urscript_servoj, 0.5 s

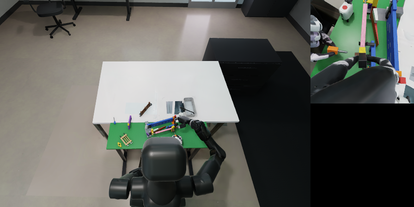R joints -41 -40 26 -8 -15 22 51, 451 -153 118, -14 55 -83, 95 31 4, 13, tips 3 95 165, 2 130 184, -10 96 122, -27 101 119, -48 106 117. L joints -19 -6 -61 2 136 17 -19, 378 -154 77, 90 -4 -42, 22 -80 55, 13, tips -4 107 162, -3 142 170, 7 110 114, 24 113 115, 42 111 114. Camera -88 40 1249, 56 -3 -83, -4 -100 1
servoj([-0.7114, -0.6982, 0.4453, -0.1483, -0.2581, 0.3917, 0.8874]) # right
rq_move(218) # right
set_thumb([0.003, 0.095, 0.165]) # right
set_index([0.002, 0.130, 0.184]) # right
set_middle([-0.010, 0.096, 0.122]) # right
set_ring([-0.027, 0.101, 0.119]) # right
set_little([-0.048, 0.106, 0.117]) # right
servoj([-0.3330, -0.1020, -1.0581, 0.0311, 2.3693, 0.2999, -0.3234]) # left
rq_move(221) # left
set_thumb([-0.004, 0.107, 0.162]) # left
set_index([-0.003, 0.142, 0.170]) # left
set_middle([0.007, 0.110, 0.114]) # left
set_ring([0.024, 0.113, 0.115]) # left
set_little([0.042, 0.111, 0.114]) # left

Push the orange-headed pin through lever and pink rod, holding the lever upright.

servoj([-0.7203, -0.6982, 0.4565, -0.1591, -0.2698, 0.4087, 0.8957]) # right
rq_move(255) # right
set_thumb([0.003, 0.094, 0.165]) # right
servoj([-0.3379, -0.1083, -1.0611, 0.0398, 2.4091, 0.2819, -0.3463]) # left
rq_move(255) # left
